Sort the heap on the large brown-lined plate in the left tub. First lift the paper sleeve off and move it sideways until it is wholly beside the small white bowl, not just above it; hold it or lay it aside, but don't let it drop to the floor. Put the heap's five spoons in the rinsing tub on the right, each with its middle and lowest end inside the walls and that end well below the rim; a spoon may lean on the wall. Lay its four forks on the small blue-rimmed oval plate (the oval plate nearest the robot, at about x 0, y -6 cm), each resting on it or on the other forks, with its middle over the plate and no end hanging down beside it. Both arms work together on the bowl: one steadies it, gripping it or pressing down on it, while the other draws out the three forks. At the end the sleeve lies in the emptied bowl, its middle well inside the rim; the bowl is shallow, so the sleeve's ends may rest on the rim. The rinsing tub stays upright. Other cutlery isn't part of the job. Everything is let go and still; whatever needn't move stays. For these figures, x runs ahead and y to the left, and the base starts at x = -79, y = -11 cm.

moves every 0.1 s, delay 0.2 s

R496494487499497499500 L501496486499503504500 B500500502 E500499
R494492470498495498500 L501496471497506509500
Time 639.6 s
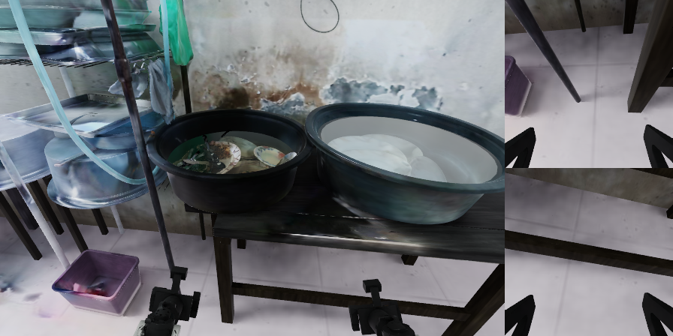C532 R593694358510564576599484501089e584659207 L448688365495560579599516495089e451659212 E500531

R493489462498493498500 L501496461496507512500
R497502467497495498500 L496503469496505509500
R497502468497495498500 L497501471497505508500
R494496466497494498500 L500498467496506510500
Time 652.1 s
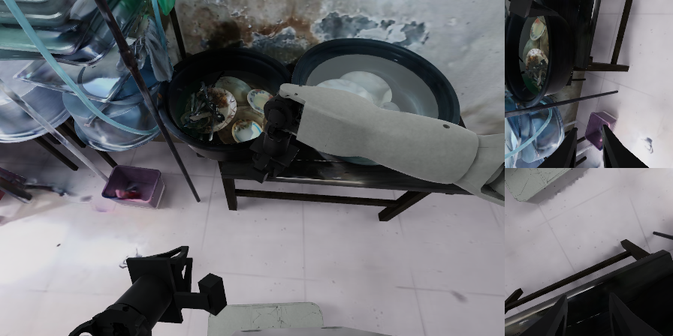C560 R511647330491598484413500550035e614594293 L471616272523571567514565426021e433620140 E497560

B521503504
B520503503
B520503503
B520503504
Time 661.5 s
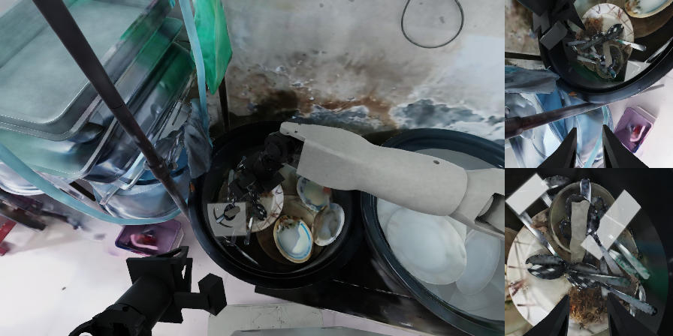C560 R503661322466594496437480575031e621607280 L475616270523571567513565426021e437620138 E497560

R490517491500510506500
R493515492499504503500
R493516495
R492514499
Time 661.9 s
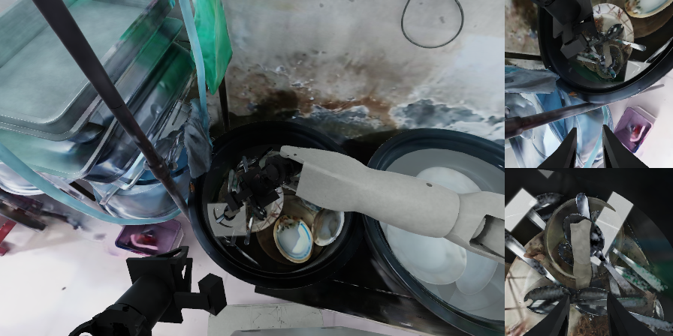C560 R500670317459591501448476582031e621614273 L475616270523571567513565426021e437620138 E497560

R492510500500501500500
R493508499
R495507499
R496507499
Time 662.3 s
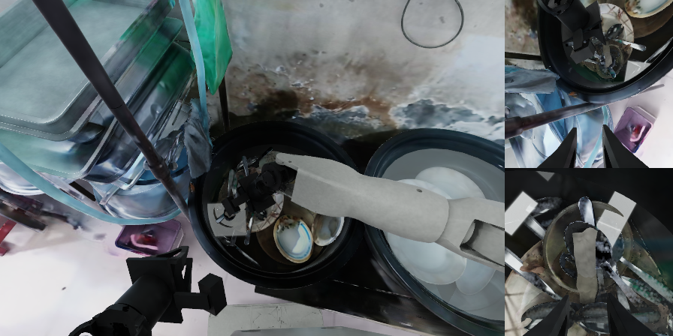C560 R498675317458591501449476583031e619616271 L475616270523571567513565426021e437620138 E497560

R497507498
R496507498
R496505498501500501500
R497502499
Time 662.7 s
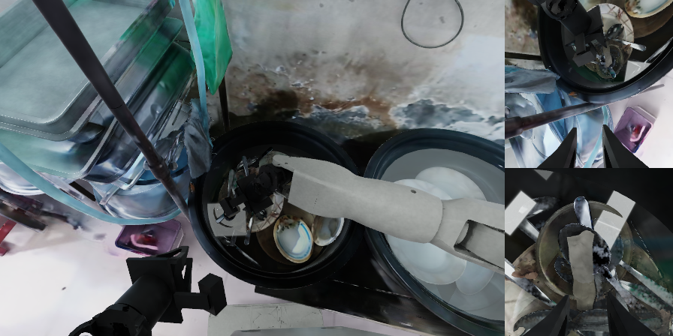C560 R497677317459591501450476583031e617617271 L475616270523571567513565426021e437620138 E497560

R499501498
hold
hold
hold
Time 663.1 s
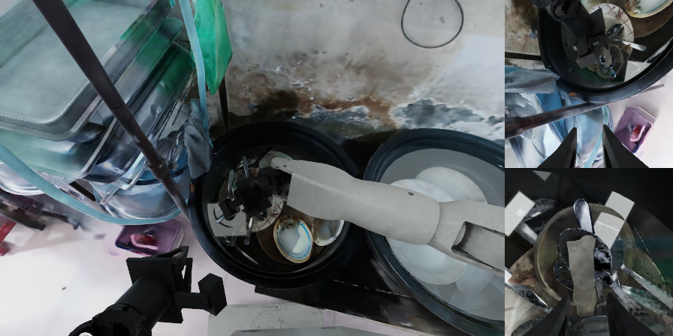C560 R496679317458591502450475583031e616618270 L475616270523571567513565426021e437620138 E497560

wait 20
R501501501
R502504502
R503506502
R503507502
R503506502
R503506503
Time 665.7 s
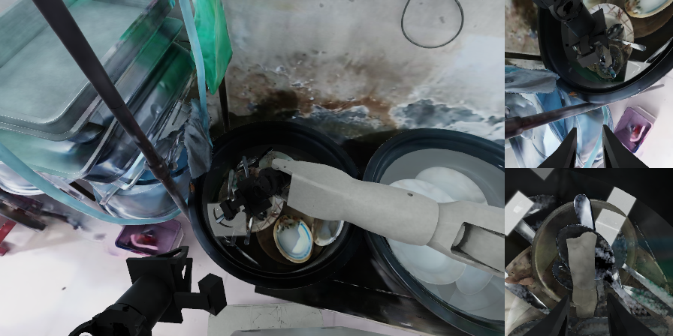C560 R496681318458591502450475583031e616619270 L475616270523571567513565426021e437620138 E497560

R502503502
R500503501
R499503500
R498504500
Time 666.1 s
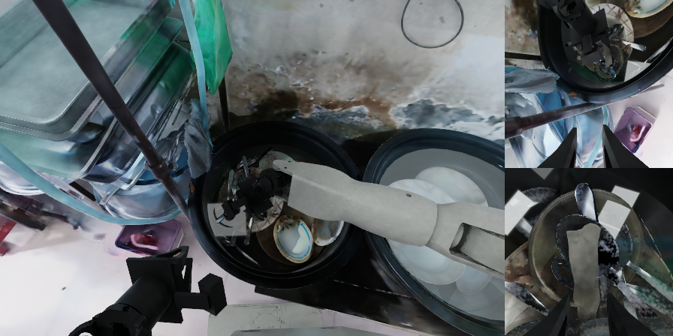C560 R497683318458591502450475583031e616619270 L475616270523571567513565426021e437620138 E497560

R498505500
R498505500
R498504500
R499502500
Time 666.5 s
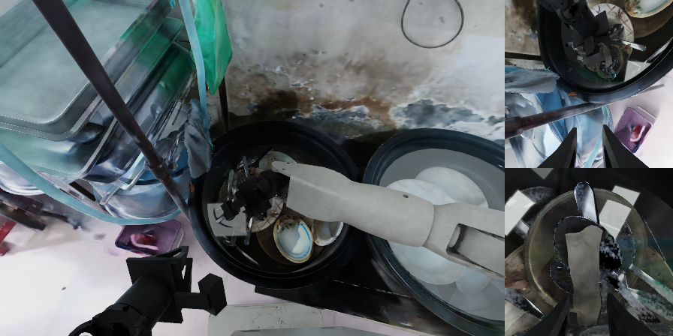C560 R496685318458591502450475583031e615620269 L475616270523571567513565426021e437620138 E497560

hold
R500499501500500500495
R500498501500500500495
R500498501500500500492
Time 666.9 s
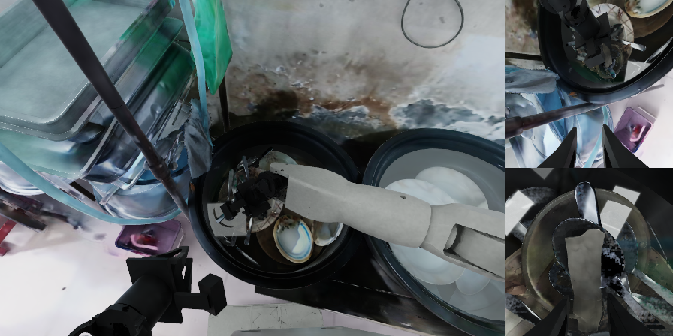C560 R496686318458591502450475583030e614620269 L475616270523571567513565426021e437620138 E497560

R500498500500500500492
R500498500500500500492
R500498500500500500492
R500498501500500500495
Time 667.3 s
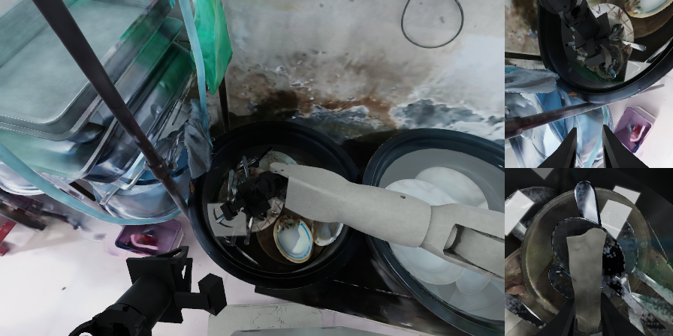C560 R496687318458591502450475583020e614620269 L475616270523571567513565426021e437620138 E497560

R500498500500500500492
R500498500500500500495
R500499500499500500495
R500499500499500500506
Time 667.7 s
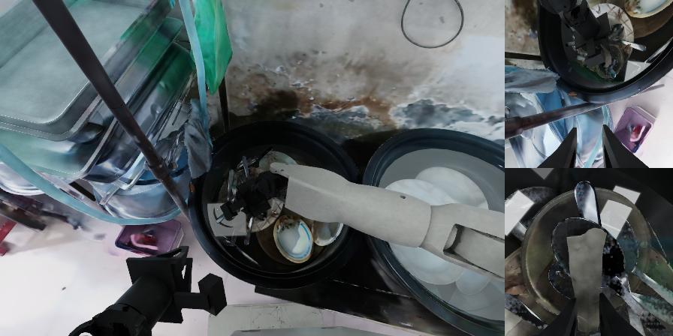C560 R496687318458591502450475583018e614620269 L475616270523571567513565426021e437620138 E497560

hold
R500500500
hold
hold
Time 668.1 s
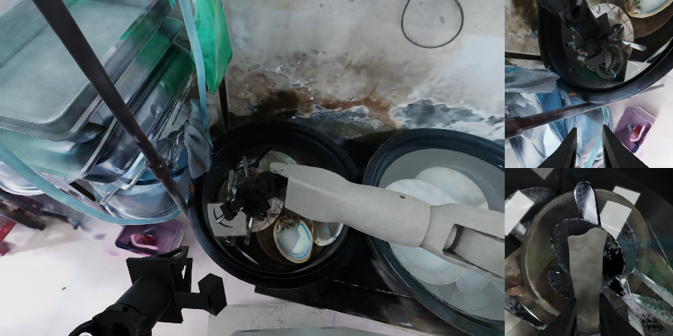C560 R495687318458591502450475583018e614620269 L475616270523571567513565426021e437620138 E497560

hold
hold
hold
R499489499
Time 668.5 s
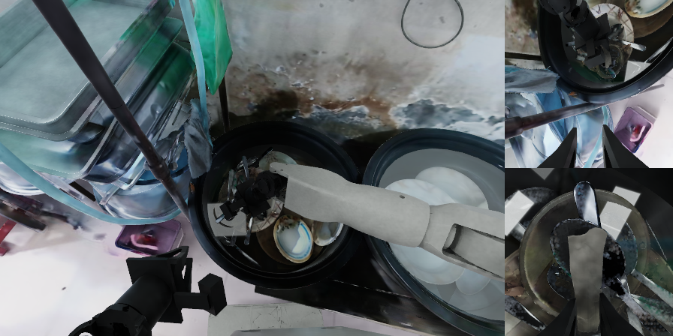C560 R495687318458591502450475583018e614620269 L475616270523571567513565426021e437620138 E497560

R497479497
R505467499501499499500
R513459503
R529469514502497497500
R538485517503496494500
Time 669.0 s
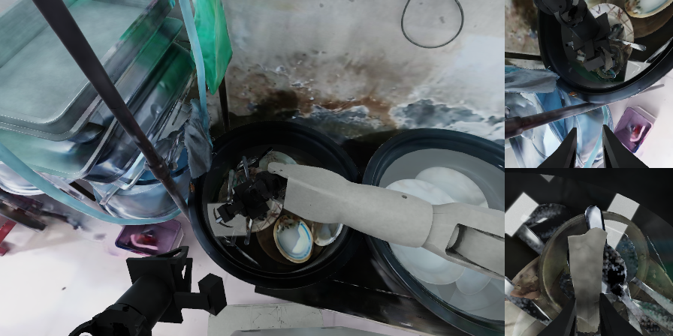C560 R494683315458591500448477582018e615620270 L475616270523571567513565426021e437620138 E497560

R542496515503494493500
R528498508502496495500
R527497507502496496500
R531498507502495495500
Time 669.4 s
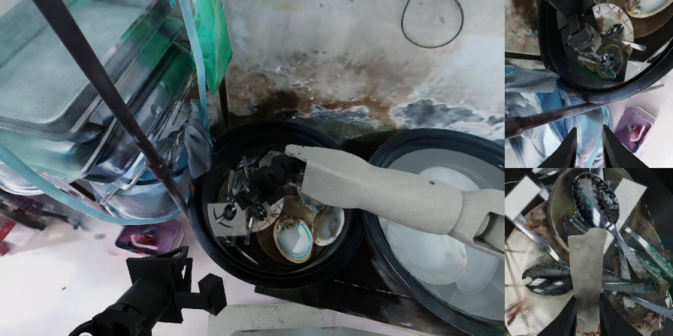C560 R507674322464593501443477579018e623612273 L475616270523571567513565426021e437620138 E497560

R536497508502493494500
R529496510502496495500
R529495512503497495500
R532496511502495494500
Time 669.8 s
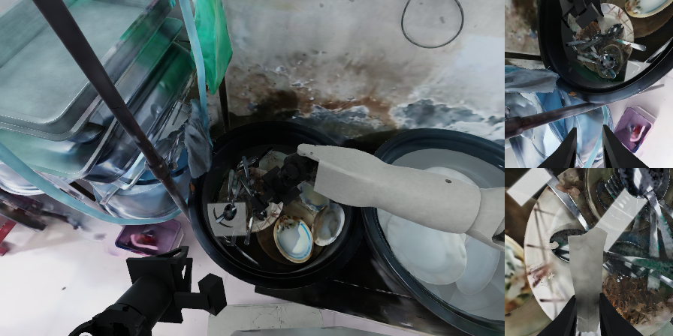C560 R519676322471596499435481574018e629607272 L475616270523571567513565426021e437620138 E497560

R537496511502494494500
R529496509502496495500e513491495
R529497510502496495500e513492494
R531499508502495495500
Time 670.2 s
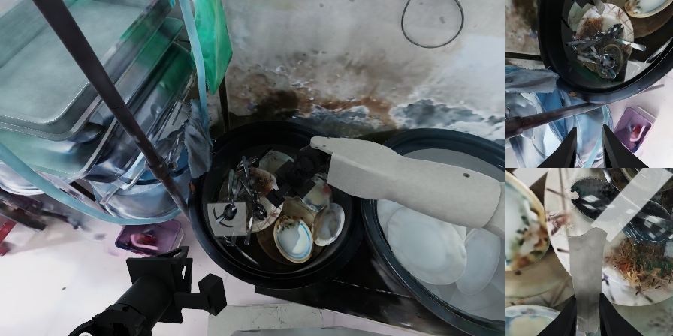C560 R531675327478598500429484569018e635603272 L475616270523571567513565426021e437620138 E497560

R536499509502494494500
R530499506502496495500
R526507506501498497500
R525515506501499498500
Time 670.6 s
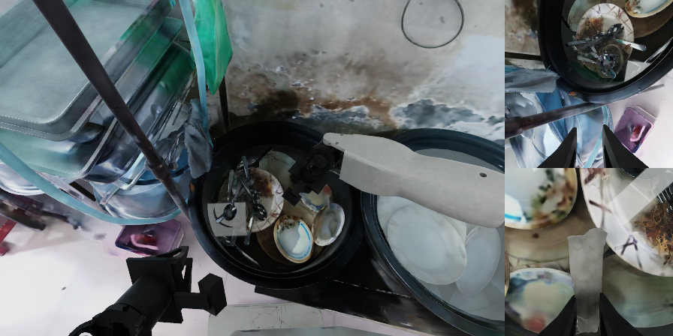C560 R542676329485599501424488564018e639600271 L475616270523571567513565426021e437620138 E497560

R526519506
R522515503500499499500
R517514501
R510514499
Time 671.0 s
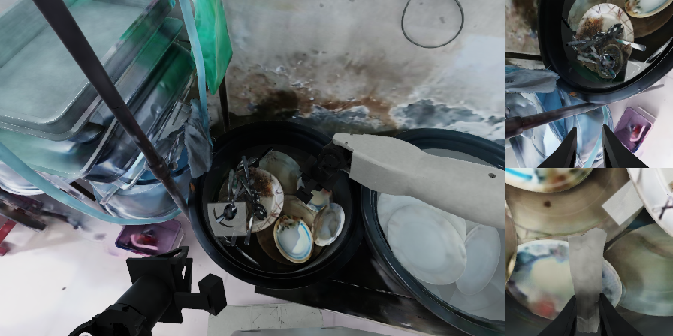C560 R551680333487599503422488562018e642598269 L475616270523571567513565426021e437620138 E497560

R507513498
R506511498
R504508499
R503505499
